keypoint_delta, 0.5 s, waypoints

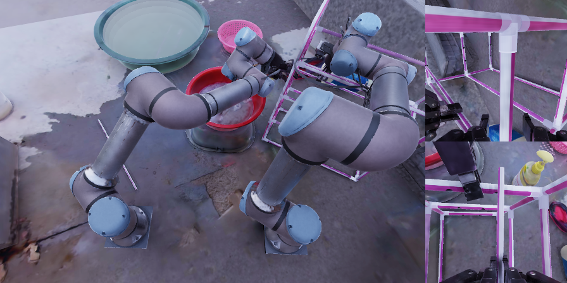R 484 730 717, 0 98 22, 50 -19 85, 8. L 368 756 743, 79 61 -7, -56 76 32, 45. Camera 1128, 2 88 48, 100 -2 0

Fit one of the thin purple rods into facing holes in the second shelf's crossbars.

R510504496504498507496502493 L502501498525467487474536516
